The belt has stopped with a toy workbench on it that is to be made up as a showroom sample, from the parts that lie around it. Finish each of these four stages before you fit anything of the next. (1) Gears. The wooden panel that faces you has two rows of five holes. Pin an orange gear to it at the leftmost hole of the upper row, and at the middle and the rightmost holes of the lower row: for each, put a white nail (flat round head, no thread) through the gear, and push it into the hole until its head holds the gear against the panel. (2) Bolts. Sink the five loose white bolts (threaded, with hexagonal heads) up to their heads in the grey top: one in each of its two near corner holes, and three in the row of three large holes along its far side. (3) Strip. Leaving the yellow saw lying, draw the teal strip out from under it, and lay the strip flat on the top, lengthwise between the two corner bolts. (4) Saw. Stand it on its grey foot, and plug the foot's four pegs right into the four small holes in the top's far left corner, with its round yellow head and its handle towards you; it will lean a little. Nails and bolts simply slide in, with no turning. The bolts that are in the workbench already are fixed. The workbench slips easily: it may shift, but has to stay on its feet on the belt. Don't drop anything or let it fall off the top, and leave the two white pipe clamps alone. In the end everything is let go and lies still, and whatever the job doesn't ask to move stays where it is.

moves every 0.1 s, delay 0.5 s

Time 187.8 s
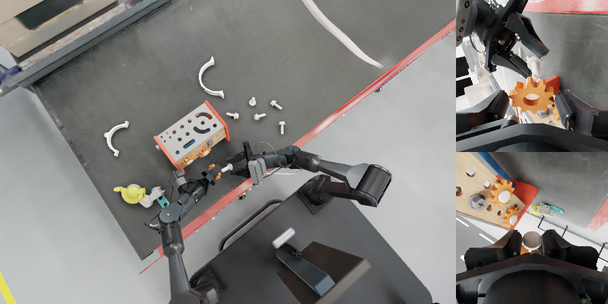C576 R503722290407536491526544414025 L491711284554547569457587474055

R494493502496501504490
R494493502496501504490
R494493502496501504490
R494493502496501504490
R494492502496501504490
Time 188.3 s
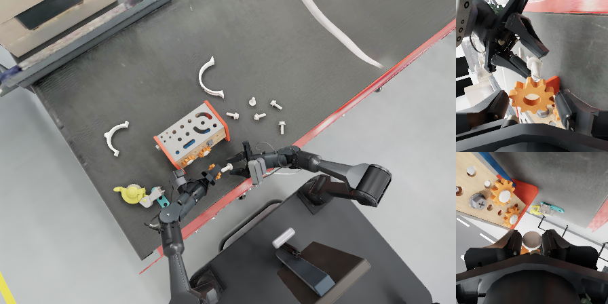C576 R503722290407536491525545414025 L491711284554547569457587474055

R494492502496501504490
R494492502496501504490
R494492502496502504490
R494493502496502504490
R495494501497501503490
R496495500497500503490
R496495500497500503490
R496495499498500503490
R497496500498500502490
R497496500498500502490
R497496500497501502490
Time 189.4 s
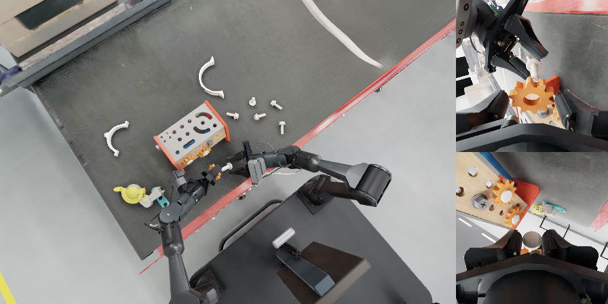C576 R502722290407535492524544413025 L491711284554547569457587474055

R497496500497501502490
R497496500497501502490
R497496500497501502490
R497496501497501502490
R497496501497501502490
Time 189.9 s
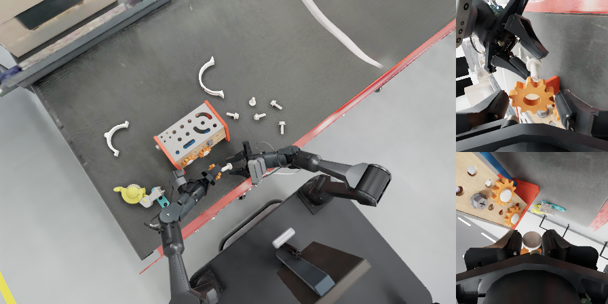C576 R502721290407535492524544414025 L491711284554547569457587474055

R497496500497501502490
R497496500497501502490
R497496500497501502490
R497496500497501502490
R497496500497501502490
R497496501498501502490
R498497501
R498498500
R498498499
R498498499
R499498499
R499499499
R499498499
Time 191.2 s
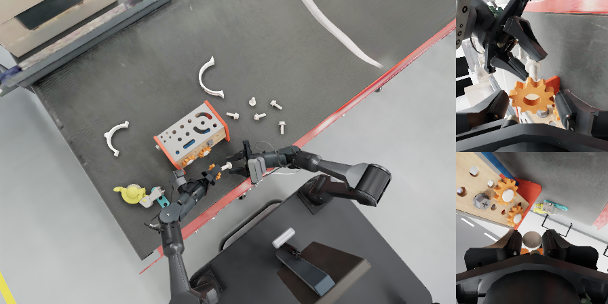C576 R502721291406534493522543412025 L491711284554547569457587474055

R498498499
R499498499
R499498499
R499498499
R499498499 L503502501
R499498499 L505504503
R499499499 L506506504500499501490
L505508504
L504509505499498502490
L503509505498498502490
L502508504498498502490
L499508503498498501490
L498507503498498501490
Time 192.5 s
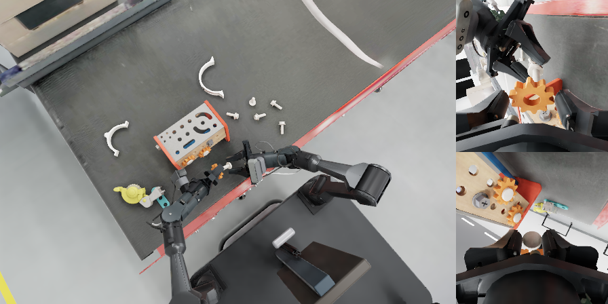C576 R502721291406534492522543412025 L493711284555547569457587475055

L497507502
L497507502
L497507502
L497507502
L497507502
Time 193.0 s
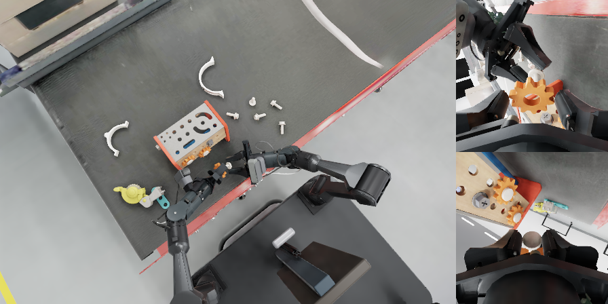C576 R502721291406533492522543412025 L495711285554548570455586475055

L496507502
L497507502
L497506501
L497505501
L498504501
L498504500
L498505501
L498505501
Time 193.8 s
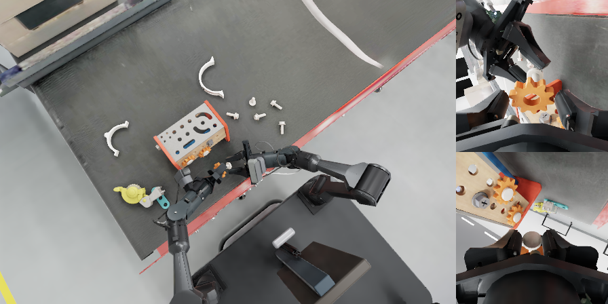C576 R502721290406533492522543412025 L495712285553548570455586475055

L498504501
L498504500
L498505500
L498505501
L498504501
L498504501
L498504501
L498504501
L498504501
L498504501
L498504500
L497505500
L497505500499499501490
L498505500
L498503500
L499503499
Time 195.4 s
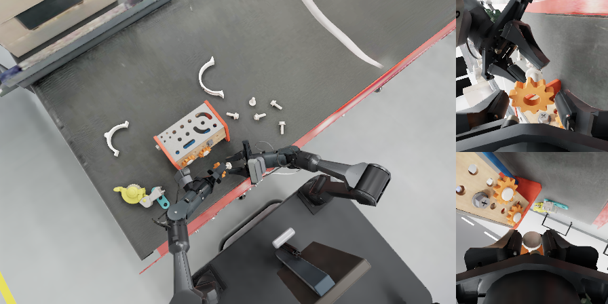C576 R502721290406533492522543412025 L495713286553548570456586474055

L499502499
L499502499
hold
hold
hold
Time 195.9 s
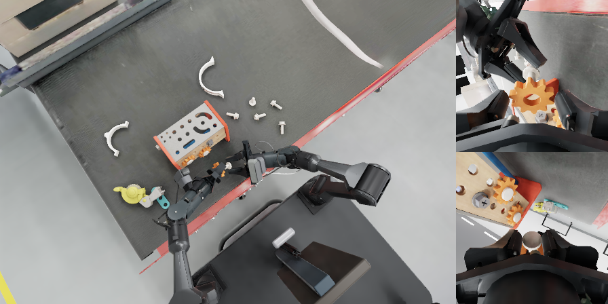C576 R502721290406533492522543412025 L494713286552549570456585473055

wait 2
L500499499
L501497499501501500490
L501497500
L501497500
L502497500
L501497500
L501497500
L501497500
L501497500
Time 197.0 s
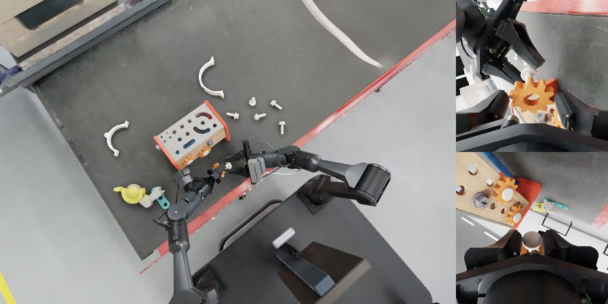C576 R502721290406533492522543412025 L494714286552550570455585473055

L501497500
L501497500
L502497500
L502497500
L501498500
L501498500
L501497500
L501496500
L501496500
L501497500
L501497500
L501497500
L501496500
L501497500
L501497500
L501497500
L501497500
L501497500
L501497500
L500497500
L500497500
L500498500
L500498501
L500498501
L502499502501499499490
L504501503
L507504505
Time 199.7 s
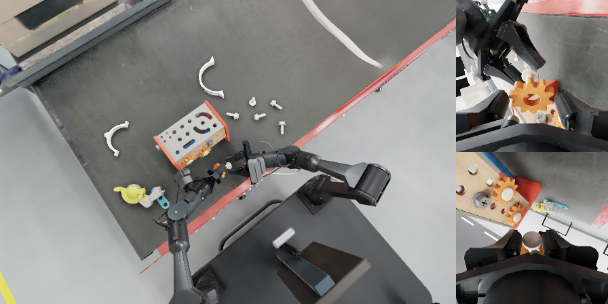C576 R502721290406533492522543412025 L495714285552550569455585473055

L507507506
L506509505
L508511505
R499498498 L509512504
R499498497 L511513504
R499497496 L513513504
R498496494499497502490 L514513503
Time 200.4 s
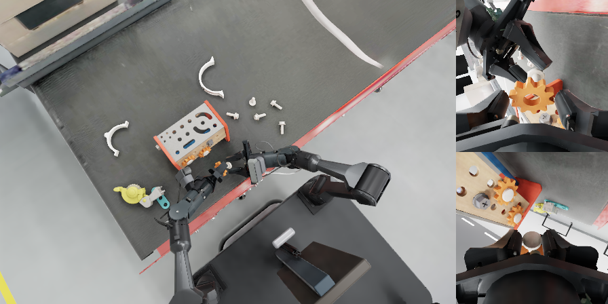C576 R502721291406534493522543412025 L496713287552547571456586474055

R498494493499497502490 L513511501
R498493491499496503490 L513510499498503499490
R497493490500496503490 L513510498498504499490
R497492490500496503490 L513510497498504499490
R497492490500495503490 L513509497498504500490
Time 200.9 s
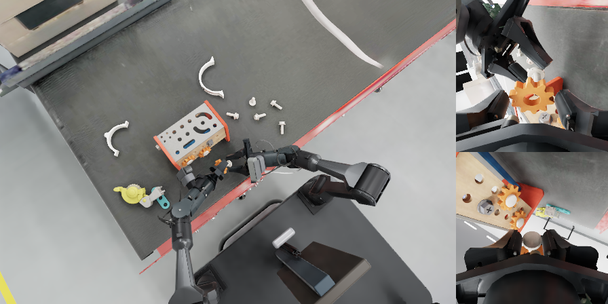C576 R502722293407536495521542412025 L496714289550547573456586474055

R497492489500495503490 L513509497498504500490
R497492489500495503490 L513509497498504500490
R497492489500495504490 L513509497498504500490
R497492489500495504490 L513509497498504499490
R497492489500495504490 L512509497498504499490
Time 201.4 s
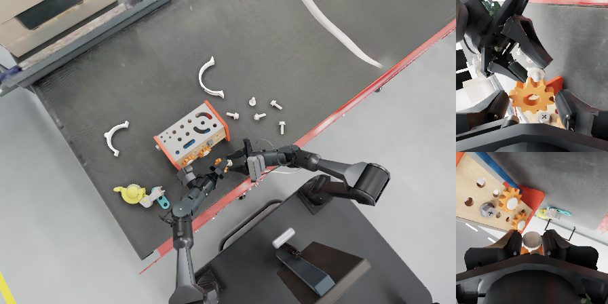C576 R503723294407536496520542411025 L496714290549547574457586474055

R497491489500496504490 L513509497498504500490
R497491489500495504490 L513509497498504500490
R497492489500495504490 L513509497498504499490
R497491489500495504490 L507506495498505499490
R497491489500495504490 L501503493498506499490
R497491489500495504490 L497501492497506498490
R498492491500496503490 L494501493497505499490
R498494493501497502490 L493501495498504499490
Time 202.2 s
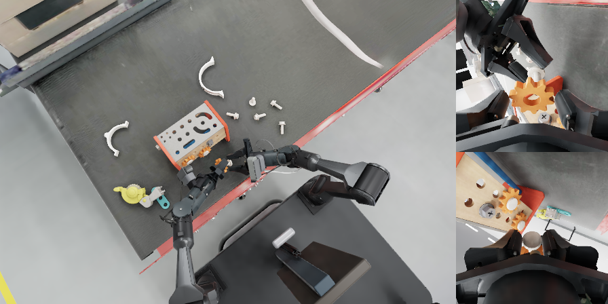C576 R503723294407537496520541411025 L496715290549547574457586474055

R499496497 L495503497499503500490
R500498500 L495502498
R501499502 L494502498
R501500502 L493501497499502500490
R502500502 L492500497
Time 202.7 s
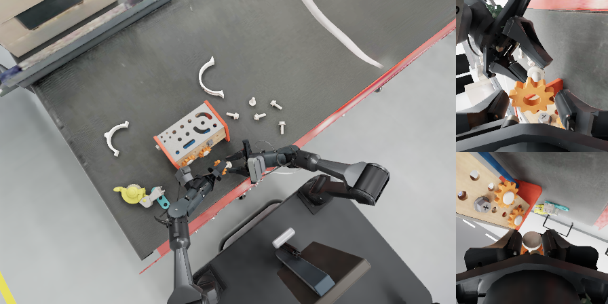C576 R502721291406534493522542412025 L495713288553546571458587475055

R502501503 L493500498
R502501504 L496501499
R502501504 L498502500
R502501504 L499503500
R502501503 L499503500
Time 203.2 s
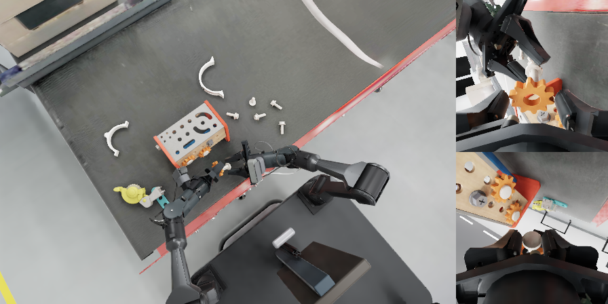C576 R501720290406533491523542412025 L493713287555546570458587475055

R502501503 L499503500
R502501503 L499503500
R502501504 L499503500
R502501504 L499503500
R502501503 L499502501
R501501503
R501501503
R502501503
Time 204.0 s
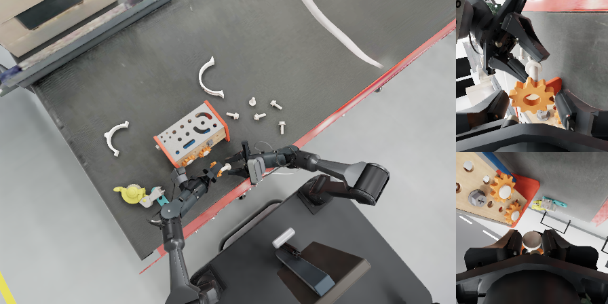C576 R501720290406533490524542412025 L492712286555546569458587475054

R502501503
R502501504
R502501505
R502501505
R502501505
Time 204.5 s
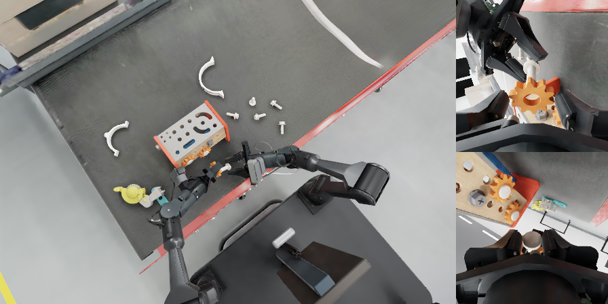C576 R501720289406533490524542413025 L492713286556547569458587475054

R502501505
R502501505
R502501504
R502501504
R501501504
R501501504
R502501504
R502501504
R502501504
R501501504
R502501504
R502501504
R501501504
R501501504
R501501503
R501501503
R501501503
R501501504
R501501504
R501501504
R501501504
R502501504
R502501504
R501501504
R501501504
R502501504
R502501504
R501501504
R501501504
R502501504
R502501505
R502501504
R502501505
R502501506
R502501506
R502501505
R502501505
R502501505
R502501505
R502501504
R502501504
R501501504
R501501504
R501501503
R501501503
R501501503
R501501503
R501501503
R501501503
R501501503
R501501503
R501501502
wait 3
L503501498500499501490
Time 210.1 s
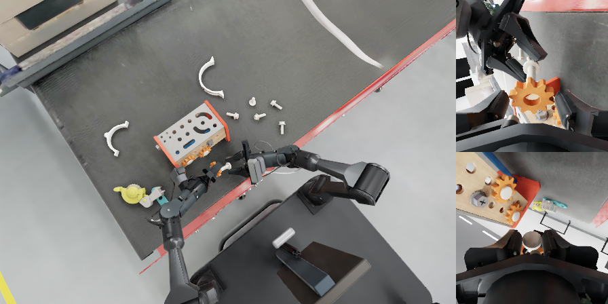C576 R502721290406533491524542413025 L492713286556547569458587475054

L505502497501497502490
L506502497502494502490
L507502496503493503490
L504500498503494502490
L501499499502496502490
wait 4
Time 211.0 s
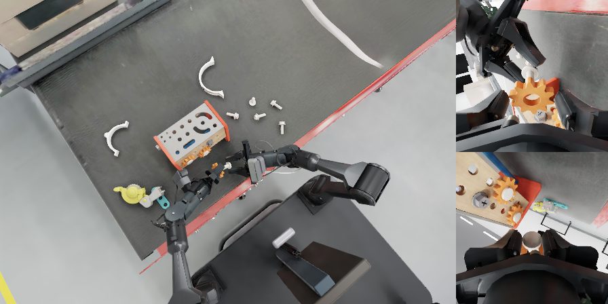C576 R502721291406533491523543413025 L494714285552547572458587474054

hold
hold
hold
hold
hold
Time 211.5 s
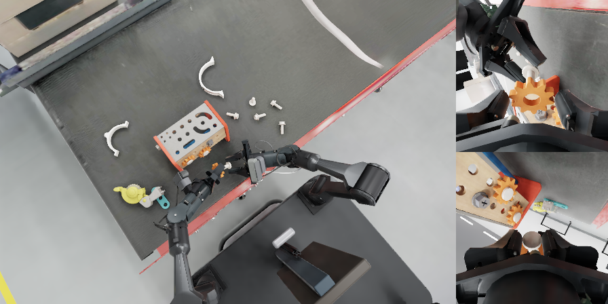C576 R502721291406533491523543413025 L494713285550547573457587474054

L502501501499501499490
L504502502
L506503504499502499490
L507504505
L507506507
L507505508
L507505508
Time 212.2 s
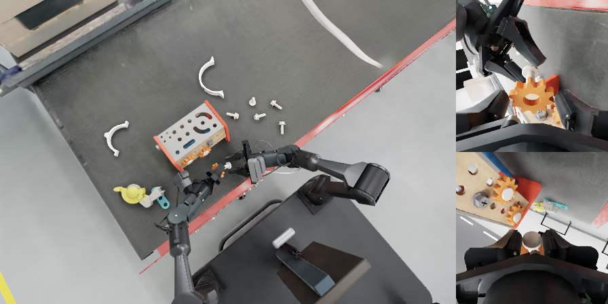C576 R502721291406533491523543413025 L494713285549547574457586474054

R499497498 L508505507
R499497497 L508505507
R499497498 L508505507
R499497498 L507505507
R499497498 L507504505
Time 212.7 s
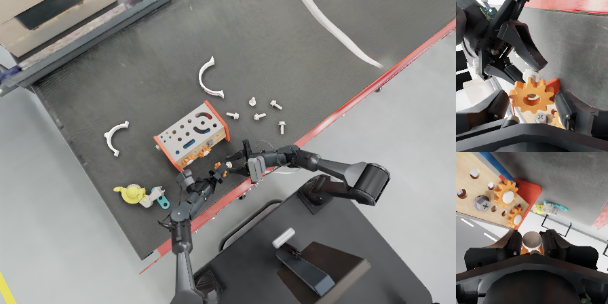C576 R502721291406534492523542412025 L496715286550547573457587474054

R498496497 L506503503
R498495496 L506502502
R498495495499498502490 L506502502
R498495495499498502490 L506502502
R498495495499498502490 L506502502500503499490
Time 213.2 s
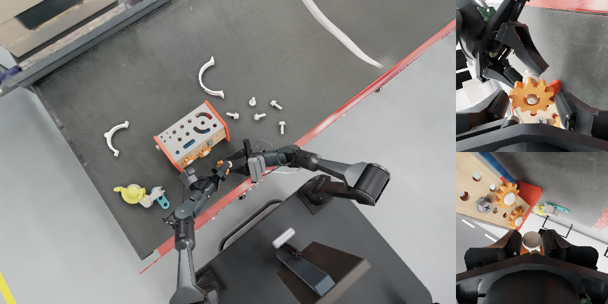C576 R502722292407535494522543412025 L498716288549547574457587474054

R498495495499498502490 L506502501
R498495495499498502490 L506502501
R498496495 L506502501499503499490
R499498500 L504501501
R499500501 L503501501
L503501500
L503500500
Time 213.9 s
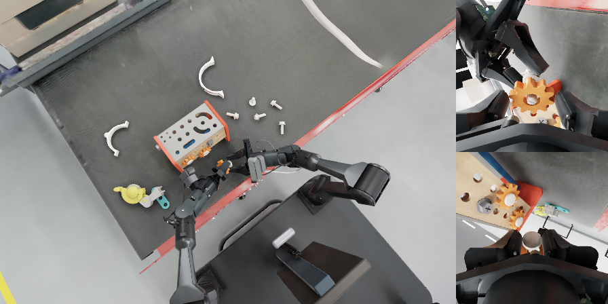C576 R502722292406534493522542412025 L498717289549546574458587474054

R500500502 L503501501
R500500503 L503501501
R500500503 L503500500
R500500502 L503500500
L502500501
L502500501
R500500502 L502500501
R500500503 L503500500499502499519
R500500502 L502500501500502499518
L502500500500502500516
L502500500
L502500500
L502499500
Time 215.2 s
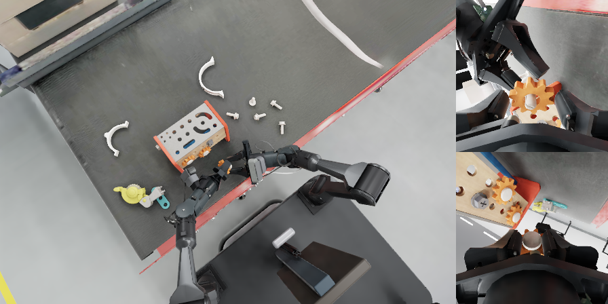C576 R502721290406533491523542412025 L499717289550546573458587474055

L502499500
L496494491
L489489482
L480486478500500500500
L473487478499497500500
R502500508499506499490 L466493484499494499500
R504500515497512497490 L460498489498491499500
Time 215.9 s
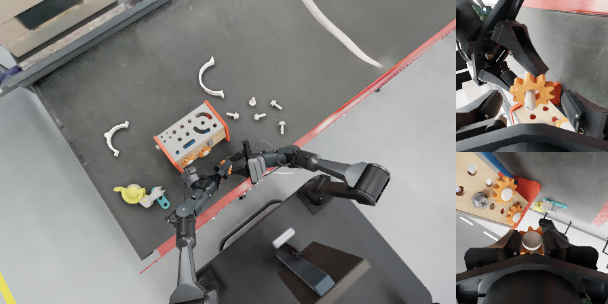C576 R502721290406533491523542412025 L499717289550547573458587473071

R505501517496513497490 L464501494499491499500
R506504518495515496490 L463502495499490499500
R506505517494515496490 L461502495499489499500
R507505517494515496490 L460501495499489499500
R508506517493515495490 L458501493499488500500
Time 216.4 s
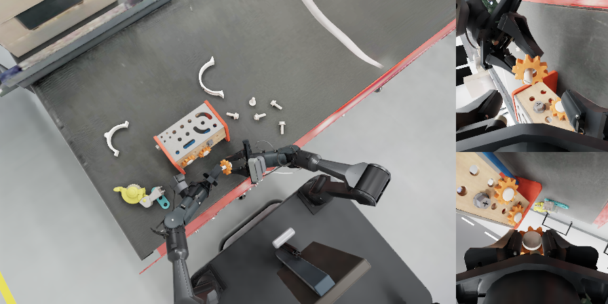C576 R502720292406533494521542412025 L489712283546546576459587473071

R508507517493515495490 L458502492499488499500
R508506515493514495490 L459501491499489499500
R507505515493514496490 L458502490499488499500
R507504515492513496490 L458502488499488499500
R506503514493513496490 L460501488500488499500
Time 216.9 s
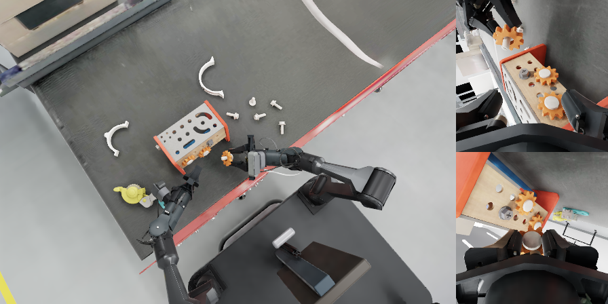C576 R504720299408537511503536407025 L472712282534546582464587466071

R505503512492512496490 L459501486500488499500
R505503511492512496490 L459502484500488500500
R505504510492511496490 L460502483500488499500
R505505510491513495490 L475501488500492499500
R505506509489514494490 L488502494500496499500
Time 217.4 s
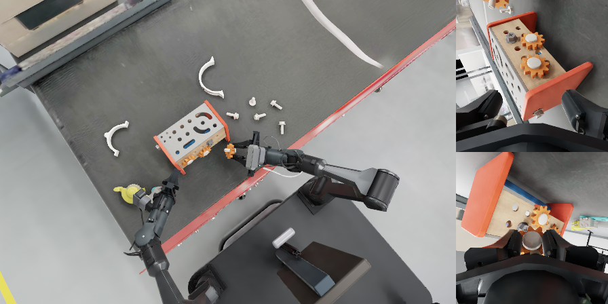C576 R507722305414544525486525404025 L455712278519547586470587460071

R504507507487515493490 L497502498
R503509505486515493490
R502511502485514492490
R501513500484513491490
R499514496484512490490
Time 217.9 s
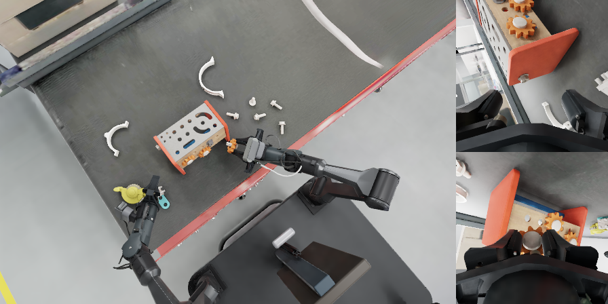C576 R509723310421552534468513406025 L440712273505547588476587456071

R497514493484511489490
R495513490484510489490
R494513488483510489490
R492513487484508489490
R492512487486507490490
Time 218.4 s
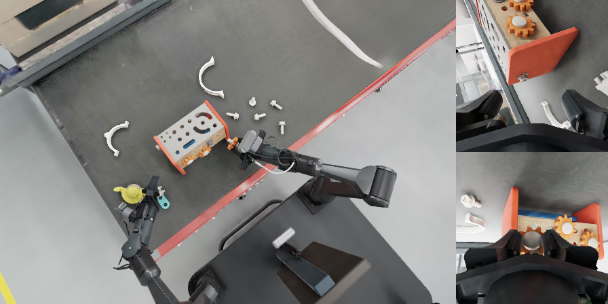C576 R509724310433565537447493415025 L440712273505547588477587456071

R495510491490504491490
R496508499495502493490
R497507506500500494490
R498507509502498495490
R499507510503498495490
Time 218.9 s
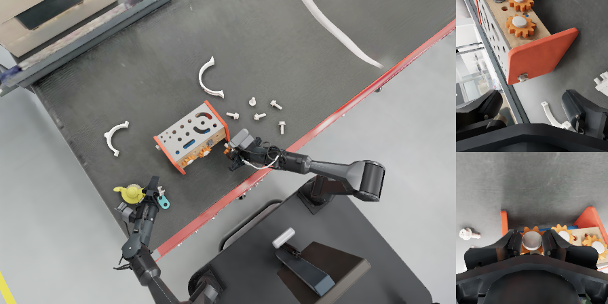C576 R505728305446580527433478429025 L440712273505546588477587456071

R499506511503498495490
R499506511503498496490
R501505511503497496490
R503504509503497496490
R504503507504497496490
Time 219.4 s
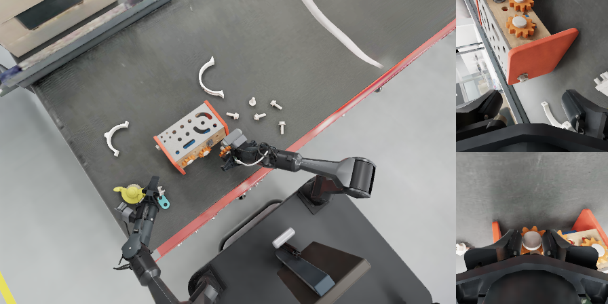C576 R501729303450584521429473435025 L440712272505546588477587456071

R504503505504497496490
R505503505504497496490
R505503505504497496490
R505503505504497496490
R505503505504497496490
